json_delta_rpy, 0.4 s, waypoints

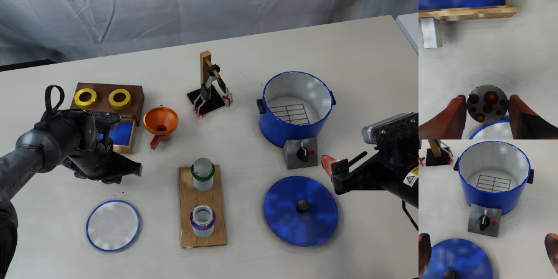R 236 -266 196, 76 11 -65, 14 -99 -1, 99. L 358 171 53, 13 -4 -99, -35 -94 -1, 35. Camera -9 39 743, 50 -11 -86, -21 -98 0

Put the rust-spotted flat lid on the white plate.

{"right": {"position": {"x": 0.1, "y": 0.0, "z": 0.1}, "grip": 1.00}, "left": {"position": {"x": -62.8, "y": 4.6, "z": -6.9}, "rotation": {"roll": -1.0, "pitch": -1.8, "yaw": -2.6}, "grip": 0.24}}
